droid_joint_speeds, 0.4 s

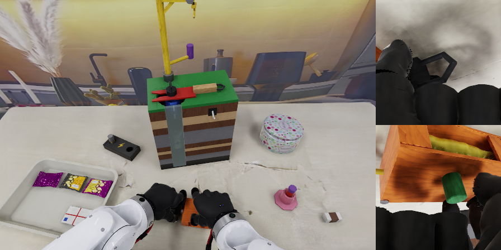R joints -97 -59 41 -112 -60 36 8, 341 -12 48, 15 57 -81, -97 26 0, 25, tips -31 -127 206, -18 -151 202, -30 -119 117, -5 -123 123, 0 -119 94. L joints 92 -57 -51 -106 65 3 -22, 353 44 14, -9 -46 -88, 98 -18 0, 25, tips -4 122 219, 1 151 207, -11 112 130, -3 124 111, 16 121 105. Camera 71 -10 673, 69 2 -72, -2 -100 -4

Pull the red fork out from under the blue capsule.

[0.00, 0.34, 0.24, -0.45, 0.22, -0.14, 0.16, 0.70, 0.000, 0.000, 0.000, 0.000, 0.000, 0.000, 0.000, 0.000, 0.000, 0.000, 0.000, 0.000, 0.000, 0.000, 0.000, 0.00, 0.00, 0.00, -0.01, 0.00, 0.00, 0.00, 1.00, 0.000, 0.000, 0.000, 0.000, 0.000, 0.000, 0.000, 0.000, 0.000, 0.000, 0.000, 0.000, 0.000, 0.000, 0.000]
